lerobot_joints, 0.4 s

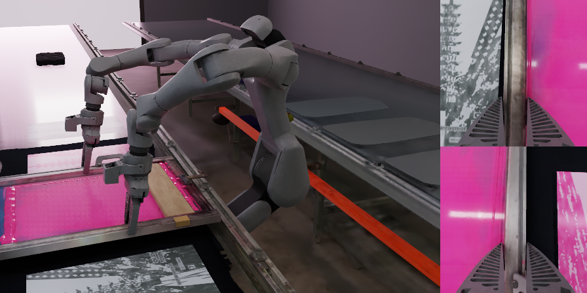R joints 10 -64 -88 -80 121 -66 -35, 420 -378 76, 20 1 -98, 4 -100 0, 44. L joints -41 42 135 -112 -162 15 51, 338 151 76, 16 0 -99, 4 -100 0, 45. Base. Camera 538 1524 833, -32 -88 -34, -94 34 0
{"right_j1.pos": 9.9, "right_j2.pos": -64.3, "right_j3.pos": -88.5, "right_j4.pos": -80.4, "right_j5.pos": 121.5, "right_j6.pos": -65.6, "right_j7.pos": -35.2, "right_grip.pos": 36, "left_j1.pos": -41.1, "left_j2.pos": 41.7, "left_j3.pos": 134.7, "left_j4.pos": -111.6, "left_j5.pos": -161.9, "left_j6.pos": 15.3, "left_j7.pos": 51.0, "left_grip.pos": 37, "forward.pos": 0.0, "left.pos": 0.0, "turn_left.pos": 0.0}

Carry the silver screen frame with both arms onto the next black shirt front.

{"right_j1.pos": 9.9, "right_j2.pos": -64.3, "right_j3.pos": -88.5, "right_j4.pos": -80.4, "right_j5.pos": 121.5, "right_j6.pos": -65.6, "right_j7.pos": -35.2, "right_grip.pos": 0, "left_j1.pos": -41.1, "left_j2.pos": 41.7, "left_j3.pos": 134.7, "left_j4.pos": -111.6, "left_j5.pos": -161.9, "left_j6.pos": 15.3, "left_j7.pos": 51.0, "left_grip.pos": 0, "forward.pos": 0.2, "left.pos": 19.4, "turn_left.pos": 0.0}
